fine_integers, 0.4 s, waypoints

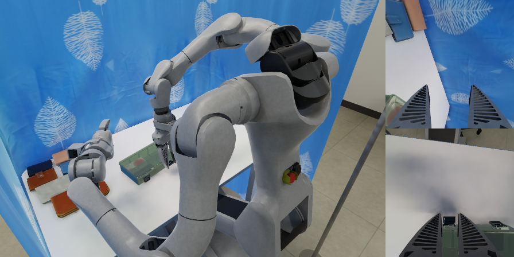R 362 62 37, -12 -2 -99, -13 99 0, 38. L 524 236 177, 81 -50 -31, 26 -16 95, 94. Camera -309 504 756, 63 -53 -56, -64 -77 0
36181,6248,3687,2008,-30085,162,3804,52403,23617,17728,16956,9511,6857,9430

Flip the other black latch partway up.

32998,6515,3669,2250,-33300,-188,3948,52405,23629,17728,16955,9513,6848,9504
